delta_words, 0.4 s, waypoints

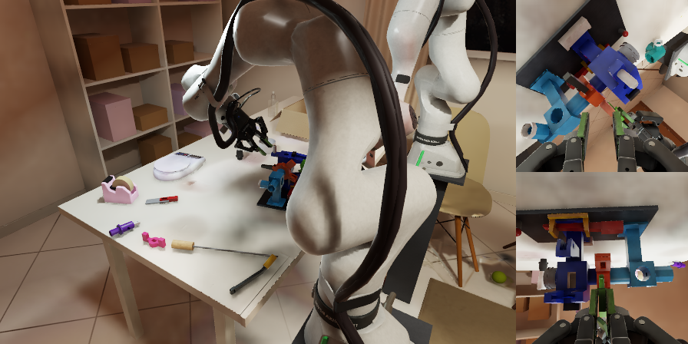R 169 501 970, -76 58 28, -34 1 -94, 8. L 22 460 1012, 69 73 0, 60 -57 57, 26. Camera 642, 0 48 88, 100 1 0

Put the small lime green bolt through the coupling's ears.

R left 2 up 3 near 1 tipleft 1 close 8 L left 19 down 25 away 12 tipnear 21 ccw 17 tipleft 12 open 1
